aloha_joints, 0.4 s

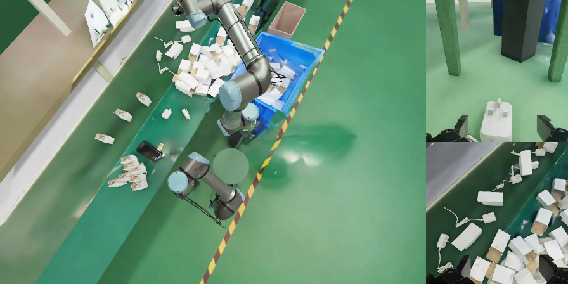R joints 75 -89 80 -104 -100 -161, 588 -371 445, 32 -26 -91, -59 -80 3, 88. L joints -85 37 61 -140 -49 30, -174 -23 -692, 62 -60 -51, -70 -72 0, 88. Camera -159 178 1349, 16 -16 -98, -71 -71 0
[-1.483, 0.648, 1.062, -2.445, -0.858, 0.532, 1.00, 1.302, -1.558, 1.401, -1.808, -1.743, -2.811, 1.00]

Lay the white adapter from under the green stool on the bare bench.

[-1.462, 0.655, 1.050, -2.441, -0.842, 0.550, 1.00, 1.302, -1.558, 1.401, -1.808, -1.743, -2.811, 1.00]
